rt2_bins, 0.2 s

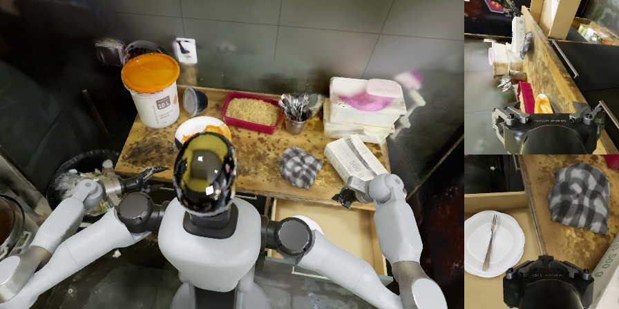R 321 -414 51, 32 34 -88, 94 -24 24, 0. L 270 252 130, 59 -71 -38, -24 29 -93, 99. Camera -360 -113 1205, 58 10 -81, 16 -99 0

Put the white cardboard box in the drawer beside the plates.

0 135 124 133 124 128 128 255 128 128 128 128 128 128 5
